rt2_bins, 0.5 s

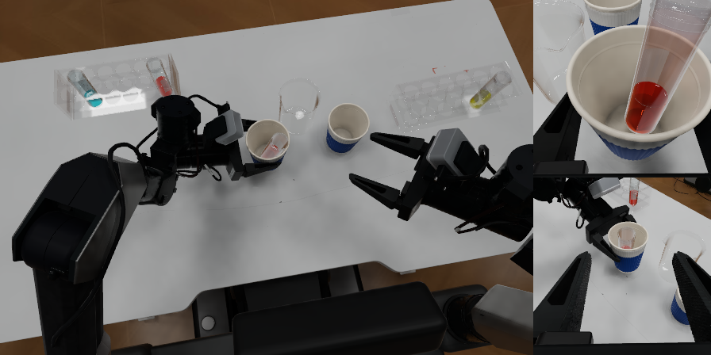R 245 -132 246, 62 75 -24, 77 -64 -1, 62. L 353 -12 93, 3 -97 -25, -100 -2 -1, 71. Camera 84 38 720, 32 -5 -95, -17 -99 0

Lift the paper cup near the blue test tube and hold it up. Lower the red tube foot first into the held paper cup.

0 128 128 128 128 128 128 89 128 128 107 128 128 128 69
